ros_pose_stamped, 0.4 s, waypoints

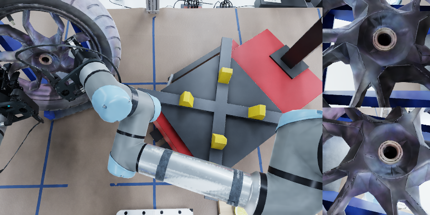R 608 226 256, 79 49 -37, 26 28 92, 32. L 535 416 236, 94 12 -31, -29 -16 -94, 32. Camera 211 -19 794, 33 -2 -94, -3 -100 1
right_pose: {position: {x: 0.6078, y: 0.2257, z: 0.2556}, orientation: {x: 0.366, y: 0.743, z: 0.477, w: 0.295}}
right_gripper: {position: 0.0323}
left_pose: {position: {x: 0.5354, y: 0.4163, z: 0.2361}, orientation: {x: -0.637, y: 0.497, z: -0.417, w: 0.416}}
left_gripper: {position: 0.0319}

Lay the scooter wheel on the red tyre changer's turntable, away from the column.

right_pose: {position: {x: 0.6151, y: 0.2296, z: 0.2557}, orientation: {x: 0.367, y: 0.742, z: 0.478, w: 0.295}}
right_gripper: {position: 0.0320}
left_pose: {position: {x: 0.5424, y: 0.4162, z: 0.2333}, orientation: {x: -0.638, y: 0.497, z: -0.417, w: 0.415}}
left_gripper: {position: 0.0314}
